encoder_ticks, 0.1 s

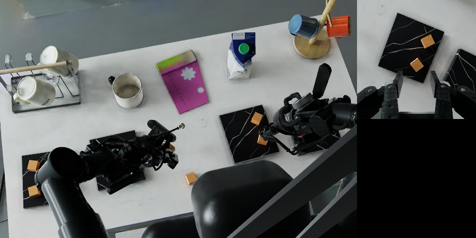R joints 104 -36 -50 95 127 -25 10, 373 -251 147, 23 12 -97, 45 -89 0, 46. L joints -78 13 26 -80 73 -15 10, 383 59 75, 31 -39 -87, -77 -64 1, 28. Camera -71 105 1452, 37 -6 -93, -17 -98 0
3234,1639,1478,3125,3496,1768,2161,46,1157,2195,2348,1140,2879,1878,2163,28

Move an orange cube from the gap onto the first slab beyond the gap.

3234,1639,1478,3125,3496,1768,2161,47,1154,2235,2362,1150,2900,1884,2123,14
